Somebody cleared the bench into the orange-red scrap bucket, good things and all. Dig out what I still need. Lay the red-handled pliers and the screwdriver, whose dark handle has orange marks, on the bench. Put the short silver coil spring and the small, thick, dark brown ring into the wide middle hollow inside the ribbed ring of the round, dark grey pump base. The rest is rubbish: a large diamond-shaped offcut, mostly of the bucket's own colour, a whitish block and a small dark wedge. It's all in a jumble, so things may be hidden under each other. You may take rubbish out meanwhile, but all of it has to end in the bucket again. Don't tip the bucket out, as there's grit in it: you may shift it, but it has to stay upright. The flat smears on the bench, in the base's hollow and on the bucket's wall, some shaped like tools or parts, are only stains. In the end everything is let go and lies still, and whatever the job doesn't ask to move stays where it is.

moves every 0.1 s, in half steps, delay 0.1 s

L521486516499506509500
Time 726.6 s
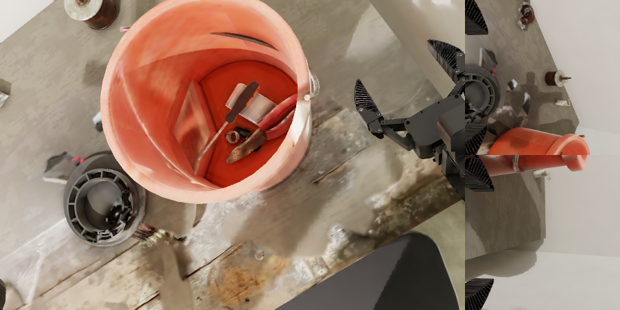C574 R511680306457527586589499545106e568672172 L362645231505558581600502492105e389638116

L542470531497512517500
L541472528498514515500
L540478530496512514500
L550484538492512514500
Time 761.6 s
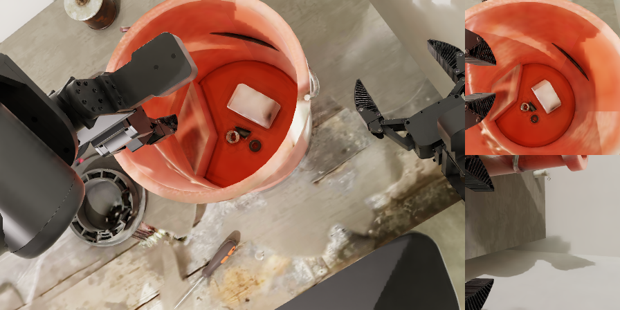C574 R511680306457527586589499545106e568672172 L433654285501597526546523414036e395571206

L533572491484504500500
L520550493488502500500
L515550495488500500500
L516562496487500499500
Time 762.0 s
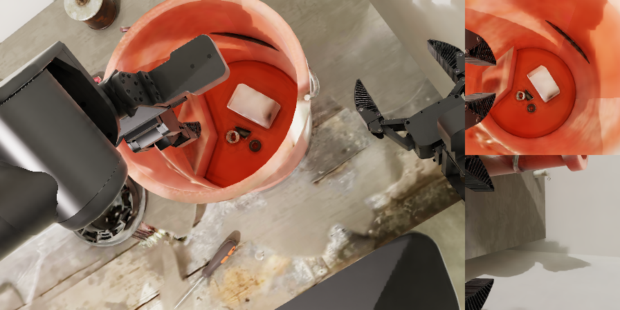C574 R511680306457527586589499545106e568672172 L438664284501598518544516412036e399574212

L521576491484502500500
L513552494488502500500
L510552494491500499500
L506564497491500499500
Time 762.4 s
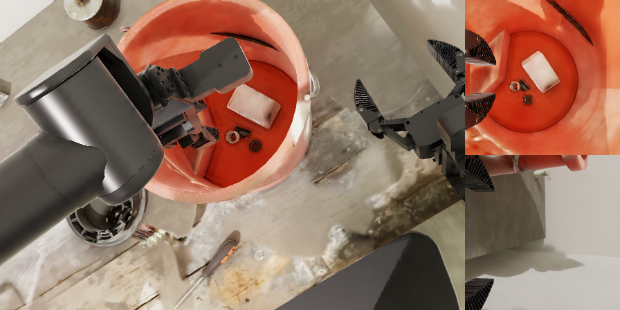C574 R511680306457527586589499545106e568672172 L442676283502600509543508410036e404581218

L508574493488502500500
L506554494490500501500
L502544497
L501542498
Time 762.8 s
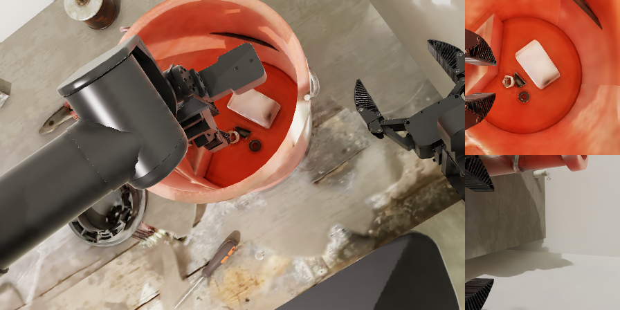C574 R511680306457527586589499545106e568672172 L443687283501600504542503409036e408587222

L499540495
L499532497
L498526499e496528502
L499522497e496528502
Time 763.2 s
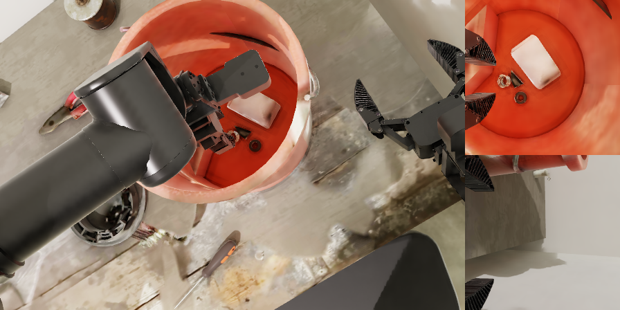C574 R511680306457527586589499545106e568672172 L443694283501600504542503409036e408591223

L503518495
L501514498
L500514500
L500516500498500499500
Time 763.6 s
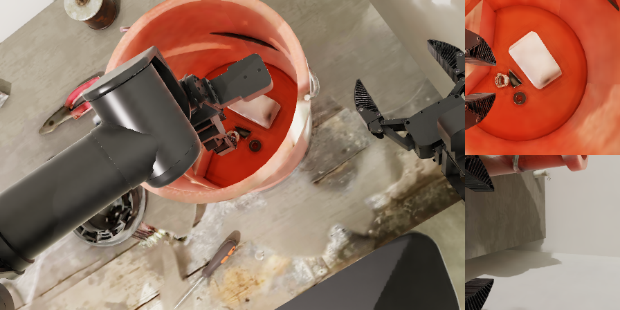C574 R511680306457527586589499545106e568672172 L443697283501600503542503409036e408594223

L501516498
L499510497
L499506497
hold
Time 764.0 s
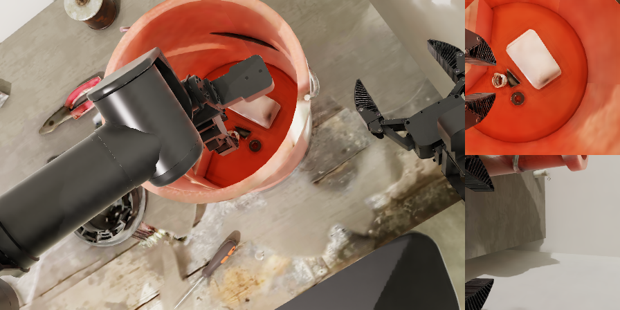C574 R511680306457527586589499545106e568672172 L444699283501600503542502409036e408596223

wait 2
L498522499
L498542499
L499550495
L500548496
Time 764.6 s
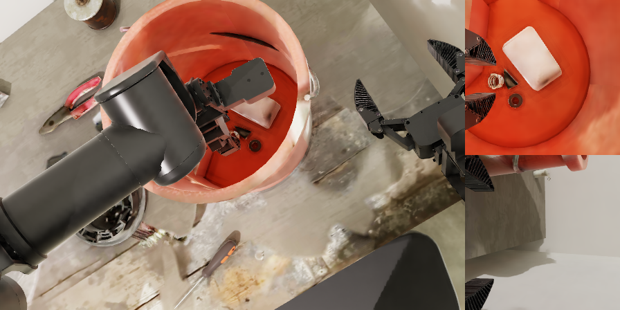C574 R511680306457527586589499545106e568672172 L444704283501600503542502409036e409599224

L499538497
L499532497
L498520499
L498514499e497522498
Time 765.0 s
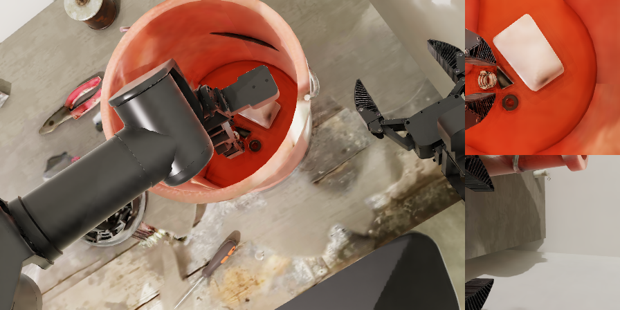C574 R511680306457527586589499545106e568672172 L444711282502600503542502409036e409603224

L499506502500500500463e495518497
L504504498499498497463
L501500498498498499473
L498500499500500500477
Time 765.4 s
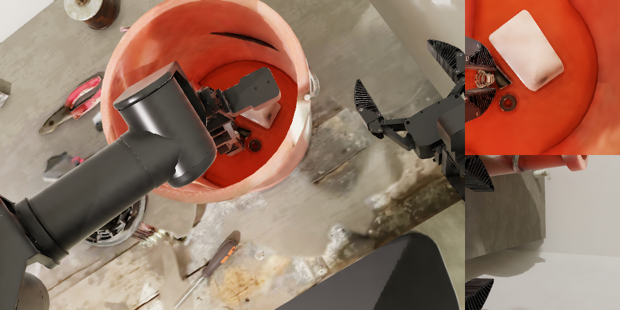C574 R511680306457527586589499545106e568672172 L444713283501600503542502409023e409606224

L500500500500500500477
L501500498500500500477
L500474500
L500450500
L500420504
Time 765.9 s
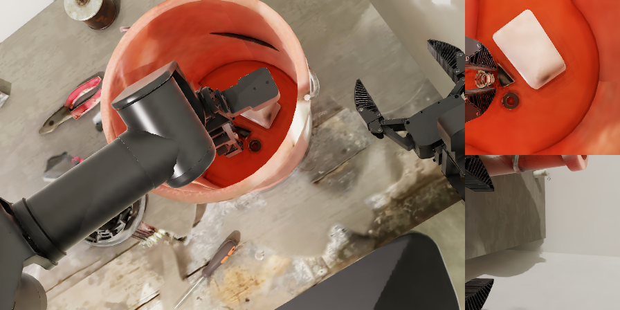C574 R511680306457527586589499545106e568672172 L443710282501600502542501409023e409604224

L500406504
L500438507
L500478504
L500500496
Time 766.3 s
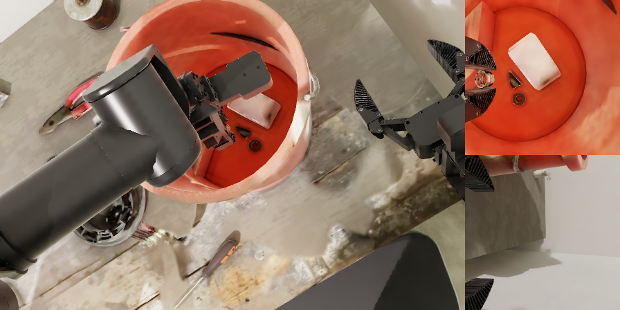C574 R511680306457527586589499545106e568672172 L444697283501600503542502409023e407596223

L499500497
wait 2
L498466499
L497430501497500501490
L497396510497500501490
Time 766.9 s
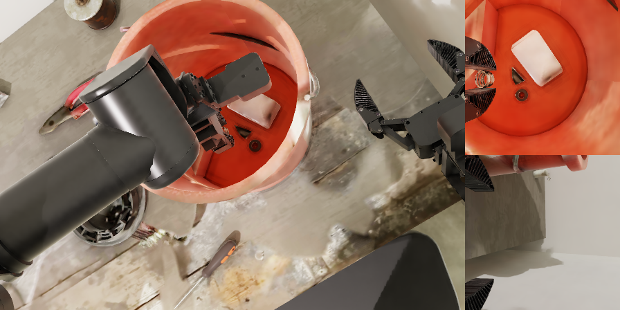C574 R511680306457527586589499545106e568672172 L443693282501600501542500409023e407593222

L497382510496500502490
L493376508495500501490
L489378507496500502490
L475382504495498504490
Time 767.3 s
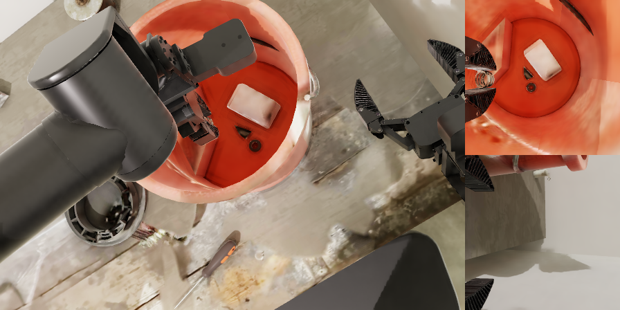C574 R511680306457527586589499545106e568672172 L443673281502600496542495409023e409580221

L468384495494496503490
L442398485495492504490
L425410473495490504490
L424442468495490504490e463472460
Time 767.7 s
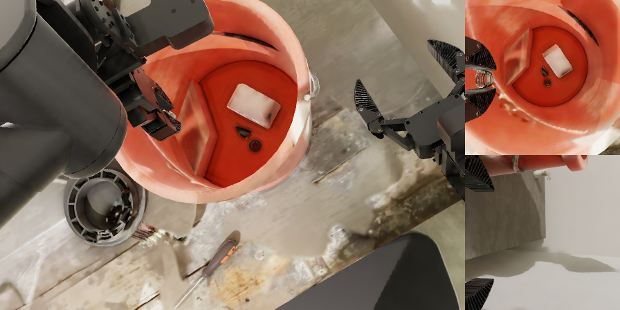C574 R511680306457527586589499545106e568672172 L435648278500599490545491411023e409566214

L433468468498492503490e462486466
L441482466495492501490
L457486478496494502490
L455496478498492503490
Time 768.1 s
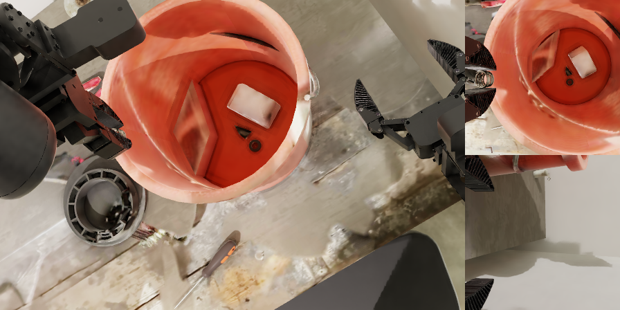C574 R511680306457527586589499545106e568672172 L423641272499599487551489414023e403562207

L445502468496490502490
L433502464496490502490
L454502476499494502490
L457512478499490502490
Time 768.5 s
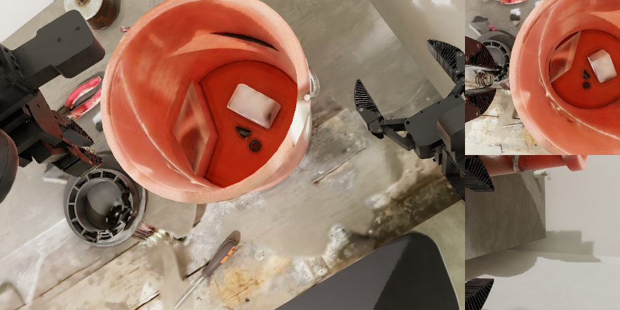C574 R511680306457527586589499545106e568672172 L411641266499599485556488418023e397561201

L449524473495486504490
L440532468495484504490
L460522477496490502490
L465532477496488502490
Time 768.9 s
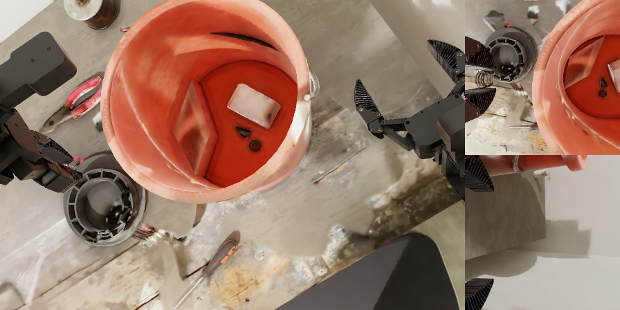C574 R511680306457527586589499545106e568672172 L401645261498598482564488424023e392563198

L460544477495484504490
L454554471493480505490
L469538482495486504490
L472542484495486504490
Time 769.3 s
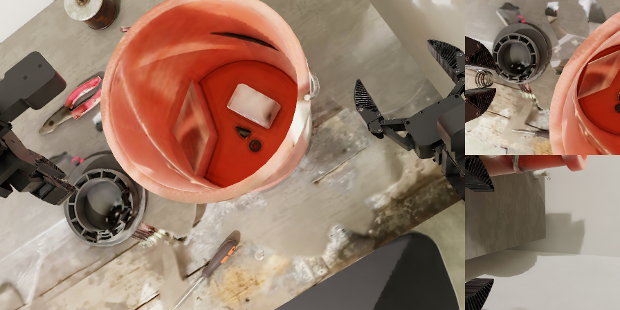C574 R511680306457527586589499545106e568672172 L393653256497598479572487432023e389567198

L468554484495482504490
L465564480494480503490
L477544487496486502490e500516512
L481546489497486505490e505514515
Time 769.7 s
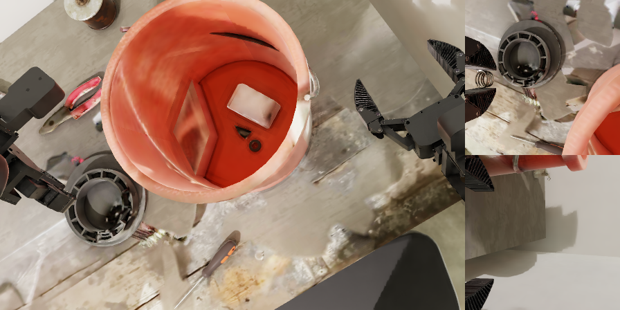C574 R511680306457527586589499545106e568672172 L387664253497597475580487441023e387573200

L474554489496482507490
L473566482494480506490
L483548490495486504490
L486548492496486502490
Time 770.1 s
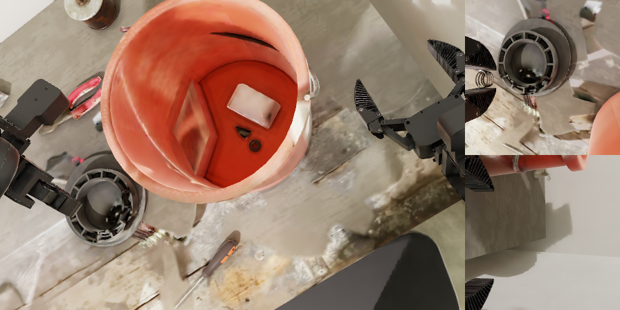C574 R511680306457527586589499545106e568672172 L382675250496596472587490452023e387579203

L483560493497482505490e511530525
L482570487494480506490e515536530
L479546492496488507490
L484550491497488505490
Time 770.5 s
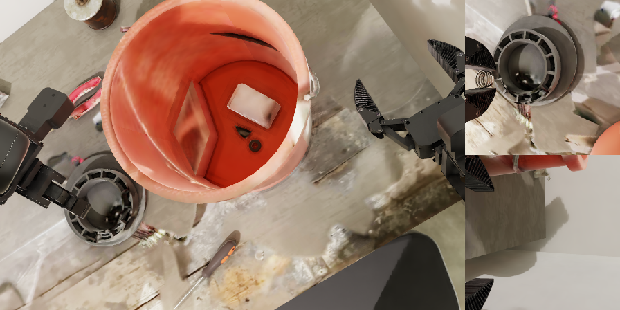C574 R511680306457527586589499545106e568672172 L379686249496595469592492462023e389586208

L485562494496486507490
L489570491494484506490e522544529
L494552494496488502490e523526525
L488540497498494503490
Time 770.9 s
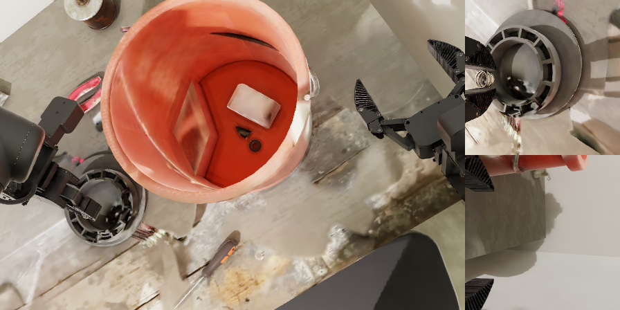C574 R511680306457527586589499545106e568672172 L377698247496594466596494472023e391594212

L489540498
L498540496
L499530497
L500524500
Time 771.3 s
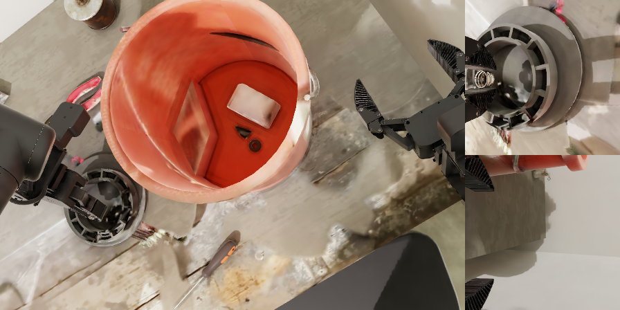C574 R511680306457527586589499545106e568672172 L375705246496594466596495474023e393599214

L501520503502498501490e514504512
L501516503e515500513
L489508503
L492510502
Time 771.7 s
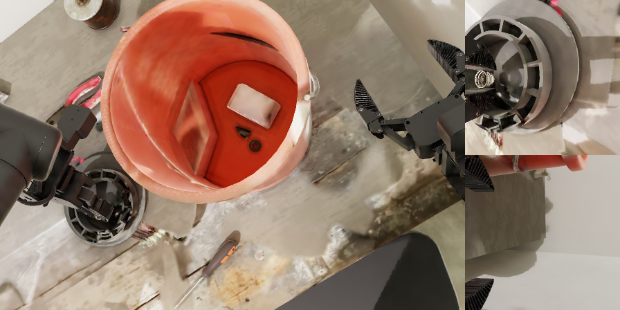C574 R511680306457527586589499545106e568672172 L377709246496594466597495475023e395600215

L497512501
L498514499
L499508502
hold
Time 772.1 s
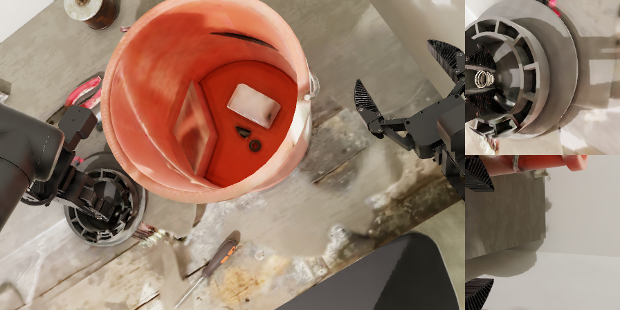C574 R511680306457527586589499545106e568672172 L376711247496594466597495475023e395601215

hold
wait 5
L498500499499500502514
L500500500499500502513
L500500500500500500510
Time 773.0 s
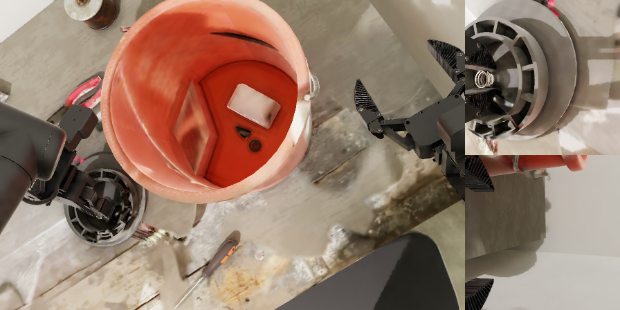C574 R511680306457527586589499545106e568672172 L376712247495594466597496475027e396602216

hold
hold
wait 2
L501466498
L501432498
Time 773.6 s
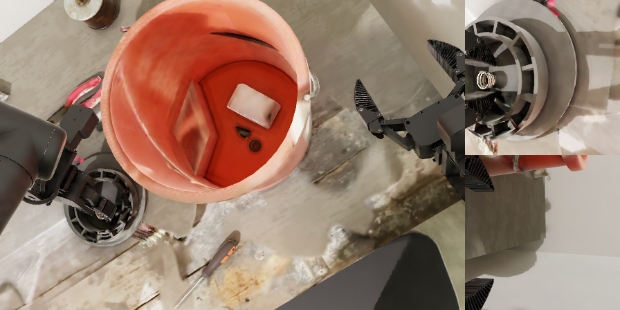C574 R511680306457527586589499545106e568672172 L376711246495594466597496474033e395600215

L506400510512498500500
L515390513523498497500
L526384519534498494500
L536388521538500494500e449410404
